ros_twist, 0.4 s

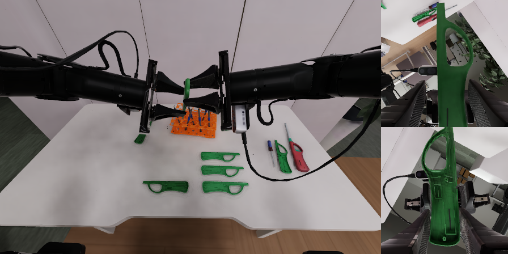R 278 7 324, 14 96 -23, -87 1 -50, 34. L 288 30 295, 18 -93 -33, 86 -1 51, 48. Camera 22 2 479, 71 1 -70, 2 -100 1

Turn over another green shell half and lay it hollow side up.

right_twist: {linear: {x: -0.002, y: -0.025, z: -0.007}, angular: {x: -0.01, y: -0.02, z: 0.01}}
right_gripper: {position: 0.024}
left_twist: {linear: {x: -0.004, y: 0.031, z: 0.003}, angular: {x: 0.00, y: -0.01, z: 0.00}}
left_gripper: {position: 0.049}
